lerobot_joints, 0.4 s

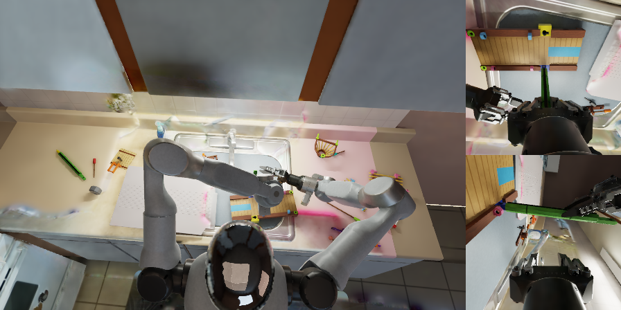R joints -138 -49 47 93 -20 13 65, 499 -91 144, 32 95 -2, -11 6 99, 41. L joints 119 87 -95 -111 -11 25 68, 411 -56 170, 50 7 -87, -17 99 -1, 19. Camera -95 11 1228, 52 3 -85, 6 -100 1
{"right_j1.pos": -138.3, "right_j2.pos": -48.8, "right_j3.pos": 47.0, "right_j4.pos": 92.8, "right_j5.pos": -20.0, "right_j6.pos": 13.5, "right_j7.pos": 65.5, "right_grip.pos": 40, "left_j1.pos": 119.4, "left_j2.pos": 86.7, "left_j3.pos": -94.6, "left_j4.pos": -111.5, "left_j5.pos": -10.6, "left_j6.pos": 24.8, "left_j7.pos": 68.1, "left_grip.pos": 18}

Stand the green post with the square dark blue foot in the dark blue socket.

{"right_j1.pos": -138.3, "right_j2.pos": -48.8, "right_j3.pos": 47.0, "right_j4.pos": 92.8, "right_j5.pos": -20.0, "right_j6.pos": 13.5, "right_j7.pos": 65.5, "right_grip.pos": 39, "left_j1.pos": 120.5, "left_j2.pos": 87.4, "left_j3.pos": -93.9, "left_j4.pos": -111.7, "left_j5.pos": -9.9, "left_j6.pos": 25.7, "left_j7.pos": 67.2, "left_grip.pos": 0}
